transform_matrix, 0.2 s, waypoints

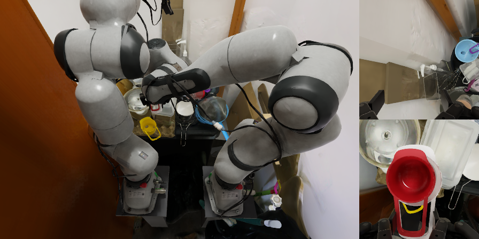R 274 133 290, 10 12 -99, 23 -97 -9, 55. L 688 65 574, 53 -29 -80, -84 -8 -53, 89. Camera -309 -5 959, 60 3 -80, 2 -100 -2
right matrix: 0.967 0.233 0.100 0.274 0.220 -0.968 0.119 0.133 0.125 -0.093 -0.988 0.290; gripper: 0.055
left matrix: -0.085 -0.844 0.529 0.688 -0.955 -0.083 -0.286 0.065 0.285 -0.529 -0.799 0.574; gripper: 0.089

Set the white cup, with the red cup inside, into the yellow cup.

right matrix: 0.837 0.548 0.012 0.230 0.543 -0.832 0.117 0.155 0.074 -0.091 -0.993 0.234; gripper: 0.015
left matrix: -0.084 -0.845 0.528 0.687 -0.955 -0.083 -0.286 0.065 0.286 -0.528 -0.800 0.574; gripper: 0.090
